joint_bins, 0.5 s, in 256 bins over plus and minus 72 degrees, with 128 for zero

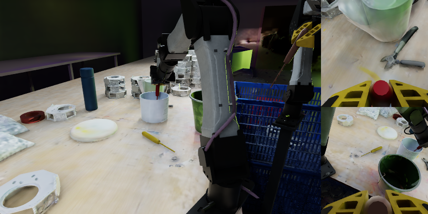R joints 125 74 82 -80 64 57, -11 -37 327, 66 63 -41, 74 -64 21, 17. L joints -33 111 81 -9 -4 7, 465 29 144, 69 -36 -63, -55 -83 -13, 17. Camera -124 629 342, 65 -68 -35, -72 -69 0

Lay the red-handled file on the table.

128 128 128 128 128 128 6 127 130 158 99 128 128 3
